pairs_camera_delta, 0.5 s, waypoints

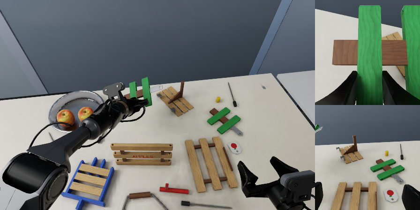R 270 156 553, -22 -58 79, 97 -6 23, 94. L -94 -7 816, 24 -22 94, 91 -27 -30, 28. Camera 746, 0 -65 -76

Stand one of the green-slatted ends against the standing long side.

R: position x=-102 y=-125 z=+8 rotation rx=-18.3 ry=-9.0 rz=+2.4 grip=-67 | L: position x=+90 y=+17 z=-95 rotation rx=+2.9 ry=+29.8 rz=-7.6 grip=-12
